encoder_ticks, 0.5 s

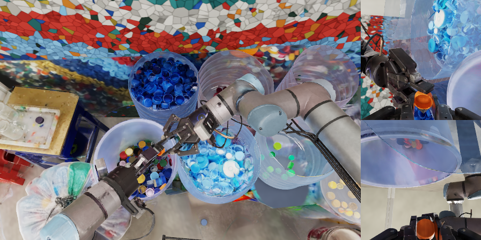R joints 96 -73 89 -73 -22 -124, 485 50 352, -30 90 -31, -95 -31 0, 28. L joints 47 -95 129 -187 -98 -76, 483 66 362, 56 -70 -44, -14 44 -89, 29. Camera 299 41 1005, 37 -9 -92, -23 -97 0
3138,1212,3062,1218,1796,637,28,2583,965,3515,-84,931,1182,29

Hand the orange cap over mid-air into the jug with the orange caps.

3138,1212,3063,1219,1796,636,0,2587,957,3519,-83,920,1182,40
